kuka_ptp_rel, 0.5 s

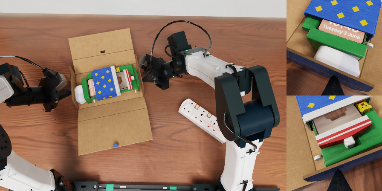R joints 19 123 82 -29 -46 -57, 393 3 72, 1 74 -67, 100 -4 -4, 0. L joints 26 106 58 -40 48 82, 332 285 76, 37 -64 -67, -84 -54 5, 0. Camera 43 1 750, 39 1 -92, 2 -100 -1

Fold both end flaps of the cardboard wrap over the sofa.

R: PTP_REL {A1 1.04, A2 0.39, A3 0.12, A4 1.24, A5 2.05, A6 3.13}
L: PTP_REL {A1 -3.33, A2 -2.95, A3 -1.38, A4 3.28, A5 -0.85, A6 -5.96}
